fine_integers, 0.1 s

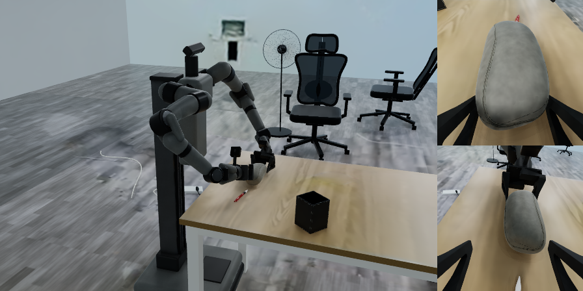R 305 -127 93, 7 95 -32, 99 -3 13, 88. L 347 53 33, -7 -91 -40, -100 7 1, 74. Base. Camera 704 -1771 830, -28 90 -34, 96 30 0
30507,-12681,9279,-14258,-15211,-11625,8800,34723,5260,3267,14434,-15492,9344,7417,0,0,0

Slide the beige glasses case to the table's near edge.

30480,-11636,8355,-14258,-15211,-11625,8997,32125,6504,2672,14753,-15370,9482,6350,0,0,0
